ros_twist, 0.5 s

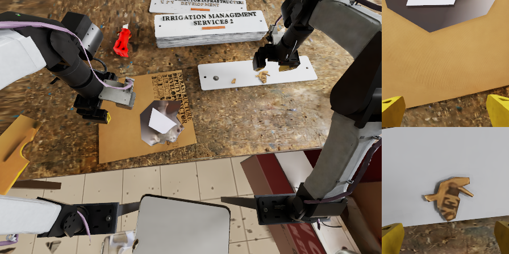R 469 -317 69, 11 0 -99, -3 -100 0, 82. L 303 215 125, 4 -7 -100, -99 15 -5, 74. Camera 52 3 564, 37 -4 -93, -5 -100 2

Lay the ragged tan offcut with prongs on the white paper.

right_twist: {linear: {x: 0.006, y: 0.000, z: -0.055}, angular: {x: -0.01, y: 0.01, z: -0.01}}
right_gripper: {position: 0.081}
left_twist: {linear: {x: 0.007, y: 0.118, z: 0.052}, angular: {x: -0.14, y: 0.03, z: 0.45}}
left_gripper: {position: 0.074}
